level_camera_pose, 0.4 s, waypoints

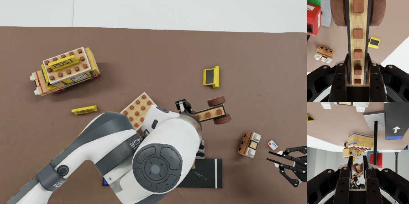R 415 679 -81, -80 50 32, -34 5 -94, 20. L 134 591 42, 36 90 26, -33 -14 93, 32. Camera 878, 2 99 15, 100 -2 0
R604670230420550532466505406020 L533648260536590526467486593032

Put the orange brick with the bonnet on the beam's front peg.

R611684230419549533466506406020 L537659266528594518484486598000
